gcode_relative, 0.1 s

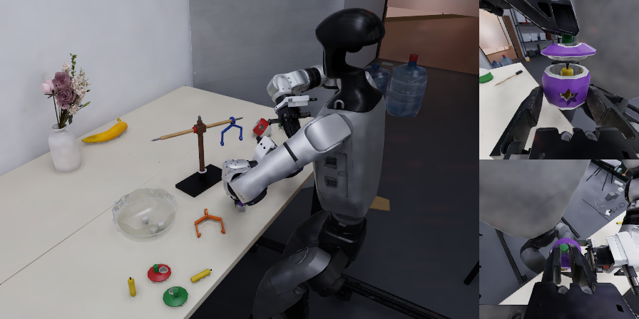R 129 -17 174, -61 52 -59, 58 80 11, 11. L 135 -9 105, -58 -81 -10, -81 59 -4, 60. Camera -264 889 718, 46 -72 -52, -84 -54 0

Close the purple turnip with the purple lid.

T1 G91 G1 X-0.9 Y0.2 Z0.0 A0.1 B0.3 C0.0 S0.0
T2 G91 G1 X0.0 Y0.0 Z0.0 A0.0 B0.0 C0.0 S45.2
